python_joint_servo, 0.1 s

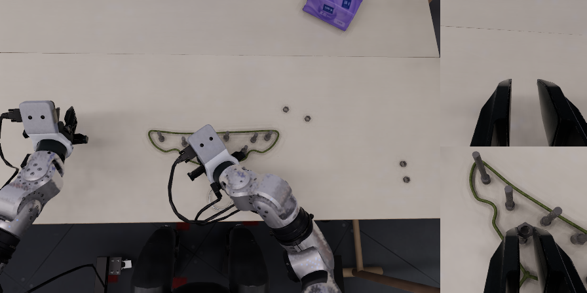R joints -44 -10 30 -9 56 77 -27, 310 53 60, 49 48 -73, 71 -71 1, 12. L joints -6 74 -17 -6 -84 11 26, 339 334 93, 85 21 -48, 24 -97 0, 22. Camera 151 24 719, 26 -1 -97, 15 -99 5
right.servo_j([-0.774, -0.175, 0.527, -0.151, 0.978, 1.341, -0.466])
right.gripper.move(0.012)
left.servo_j([-0.100, 1.297, -0.291, -0.106, -1.467, 0.185, 0.448])
left.gripper.move(0.022)

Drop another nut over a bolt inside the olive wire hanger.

right.servo_j([-0.808, -0.137, 0.483, -0.084, 1.021, 1.438, -0.507])
right.gripper.move(0.000)
